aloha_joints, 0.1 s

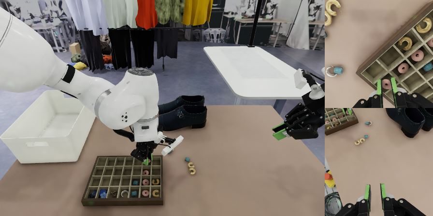R joints -11 -58 -1 -166 37 113 -91, 310 -339 207, 22 53 -82, 92 -38 0, 22. L joints -31 -1 -13 -137 2 138 80, 350 61 42, 0 0 -100, -83 56 0, 21. Camera -95 4 577, 82 0 -57, 0 -100 0
[-0.544, -0.012, -0.228, -2.383, 0.043, 2.402, 1.400, 0.24, -0.188, -1.004, -0.022, -2.899, 0.652, 1.972, -1.580, 0.26]

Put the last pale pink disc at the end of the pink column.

[-0.544, -0.015, -0.229, -2.382, 0.041, 2.397, 1.400, 0.41, -0.188, -1.004, -0.022, -2.899, 0.652, 1.972, -1.580, 0.25]
